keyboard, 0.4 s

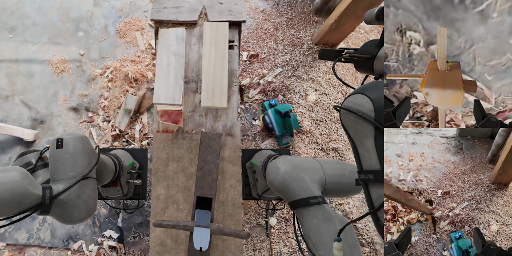R 411 517 260, 1 87 50, 100 0 -3, 89. L -611 1059 -61, 27 94 19, -73 7 68, 89. Camera 1175, 1 100 9, 100 -1 0

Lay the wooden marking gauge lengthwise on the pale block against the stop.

L> d3 f10 w2 x1
